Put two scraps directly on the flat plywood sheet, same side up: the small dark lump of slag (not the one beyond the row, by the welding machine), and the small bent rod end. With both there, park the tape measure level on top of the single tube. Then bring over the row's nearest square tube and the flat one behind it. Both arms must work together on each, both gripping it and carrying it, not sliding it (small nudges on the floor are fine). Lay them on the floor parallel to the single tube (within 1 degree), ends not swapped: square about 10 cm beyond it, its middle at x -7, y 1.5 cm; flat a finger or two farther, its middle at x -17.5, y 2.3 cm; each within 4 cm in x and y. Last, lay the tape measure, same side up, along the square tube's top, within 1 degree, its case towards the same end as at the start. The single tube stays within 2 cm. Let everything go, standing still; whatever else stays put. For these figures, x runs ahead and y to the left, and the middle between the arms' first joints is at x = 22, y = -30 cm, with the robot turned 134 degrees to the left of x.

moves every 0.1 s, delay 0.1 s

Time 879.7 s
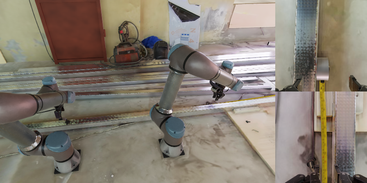C539 R655728511500600500515500401030 L362733467500600500483500599088

hold
hold
hold
hold
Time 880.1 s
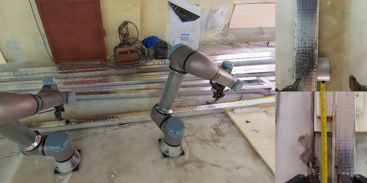C539 R655728511500600500515500401030 L362734467500600500484500599088

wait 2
L500499500500501500500
L500499500500503500500
L500500500500508500500
L499500500500513499500
L499500500500518499500
L499501500500523499500
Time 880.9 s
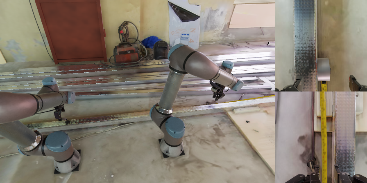C539 R655728511500600500515500401030 L362734467500600499491501600088

L499501500500528500500
L499502500501533500500
L499502500500537500500
L499503500500540500500
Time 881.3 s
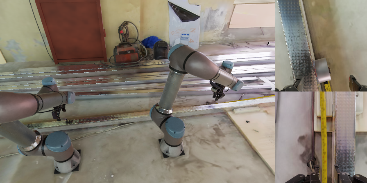C539 R655728511500600500515500401030 L362734467500600500515500599088

L498503500500542500500
L498503500500544500500
L498503499500545500500
L499503499500545500500
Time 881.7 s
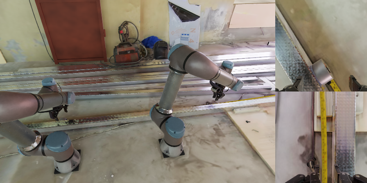C539 R655728511500600500515500401030 L362735467500600500549500587088

L499503499500545500500
L499503499500544500500
L499503500500543500500
L498503500500541500500
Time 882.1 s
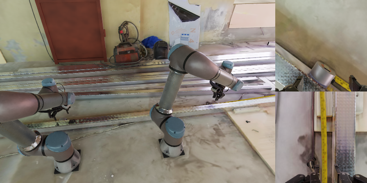C539 R655728511500600500515500401030 L361735467500600500577500563088

L498502500500539500500
L498502500500535500500
L499502500500531500500
L499502500500526500500
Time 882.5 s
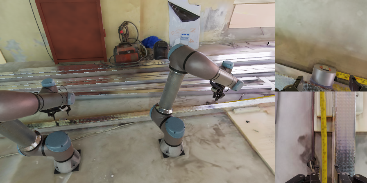C539 R655728511500600500515500401030 L361736467500600500593500536088

L499502500500521500500
L500501500500516500500
L500501500500510500500
L500500500500506500500
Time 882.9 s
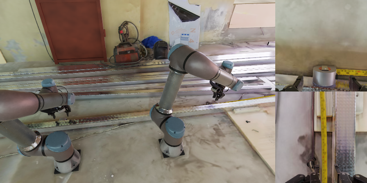C539 R655728511500600500515500401030 L361736467500600500598500520088

hold
hold
hold
hold
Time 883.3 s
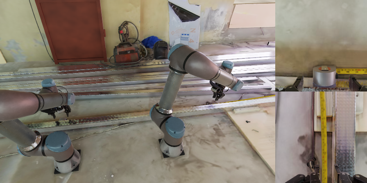C539 R655728511500600500515500401030 L361736467500600500599500517088

R500502501500500501514 L500505500
R500503501500499501514 L500509500
R500505501500499502514 L500513500
R500506501500499502514 L500515500
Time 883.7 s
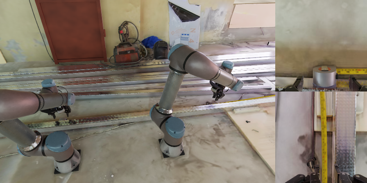C539 R655729511499600500516500401042 L361738467500600500599500517088

R500506501 L500515500
R500506501499500502500 L500514500
R500505501 L500513500
R501504501 L500510500
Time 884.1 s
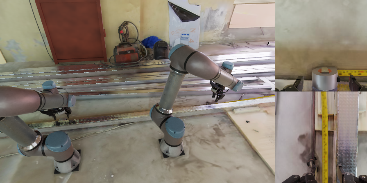C539 R655730511498600500516500401044 L361741467500600500599500517088

R501504501500500501512 L500509500500500500492
R500503501500500501512 L500508500500500500492
R500503500500500501512 L500508500500500500492
R500503500500500501512 L500507500
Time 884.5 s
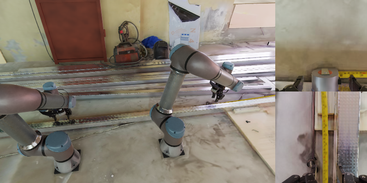C539 R655731512497600499516500401052 L361743467500600500599500517082

R501503500 L500507500
R501503500 L500507500
R501503500 L500506500
R501502500 L500506500
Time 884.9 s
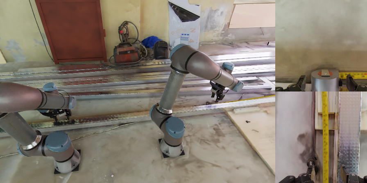C539 R655732512496600499516500401056 L361745467500600500599500517080

R501502500 L500505500
R501502500500500501500 L500505500
R501502500 L500504500
R501502500 L500504500
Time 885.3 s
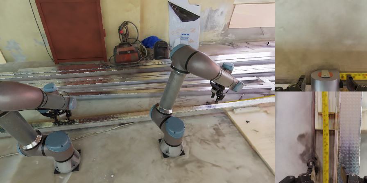C539 R655733512496600499516500401056 L361746467500600500599500517080

L500504500
R501501500 L500505500
R500501500 L500505500
R500502500 L500505500
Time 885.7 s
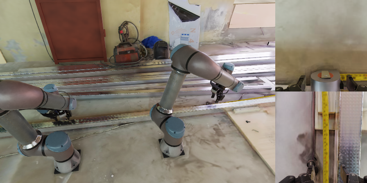C539 R655733512495600499516500401056 L361747467500600500599500517080

L500504500
R500502501500500501500 L500504500
R500501501 L500503500
hold
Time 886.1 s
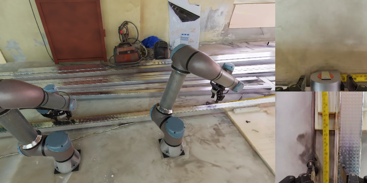C539 R655733512495600499516500401056 L361748467500600500599500517080

hold
hold
hold
hold
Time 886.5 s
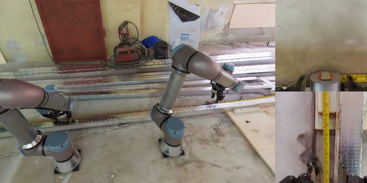C539 R655733512494600499516500401056 L361748467500600500599500517080

L500500500500499500460
L500500500500499500460
L500499500500500500460
hold
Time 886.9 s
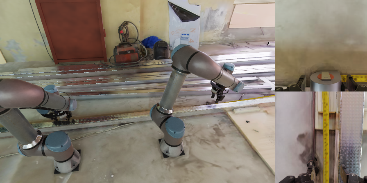C539 R655733512494600499516500401056 L361748467500600500599500517061

L500499500500500500460
L500500500500500500460
L500500500500500500460
L500500500500500500460
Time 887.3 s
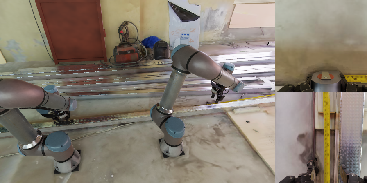C539 R655733512494600499516500401056 L361748467500600500599500517055

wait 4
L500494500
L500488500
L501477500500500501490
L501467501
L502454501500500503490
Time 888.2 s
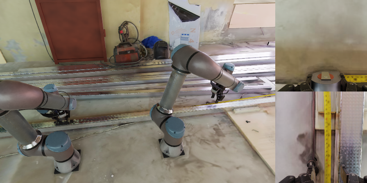C539 R655733512495600499516500401056 L361744466499600499599501517055

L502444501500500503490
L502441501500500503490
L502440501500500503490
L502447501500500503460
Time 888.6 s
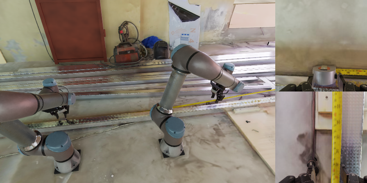C539 R655733512495600499516500401056 L361732467497600499598503517044

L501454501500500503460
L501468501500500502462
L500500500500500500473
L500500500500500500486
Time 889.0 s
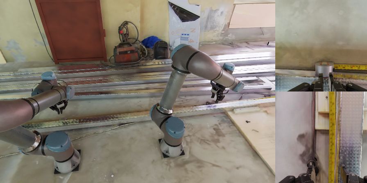C539 R655733512495600499516500401056 L362722467495600499598505517005

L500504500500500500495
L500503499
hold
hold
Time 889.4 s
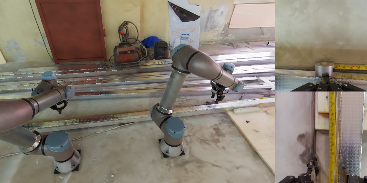C539 R655733512495600499516500401056 L362723467495600499598505517000

hold
L500503500500500500540
L499506500500500499540
L499509500500500499540
L499511500500500498540
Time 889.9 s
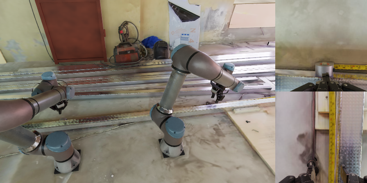C539 R655733512495600499516500401056 L362724467496600499598505517012

L499512500500500498540
L499512500501500498540
L499509500501500499540
L499508500501500499540
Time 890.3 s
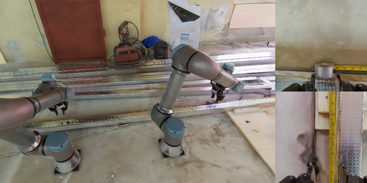C539 R655733512495600499516500401056 L361727467497600499598503517049

L499508500500500499531
L499508500500500499517
L500508500
L500507500
